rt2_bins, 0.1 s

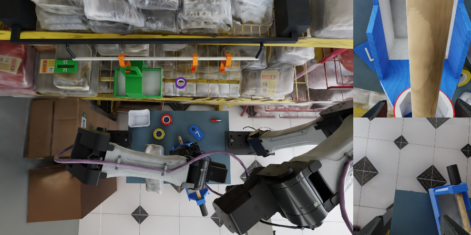R -176 -176 278, -53 -7 -85, -12 99 -1, 45. L -43 -23 91, 19 7 -98, -33 94 0, 51. Camera 0 -4 775, 13 2 -99, 1 -100 -2

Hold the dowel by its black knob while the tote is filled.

0 120 135 109 128 120 136 124 128 128 128 129 128 128 106
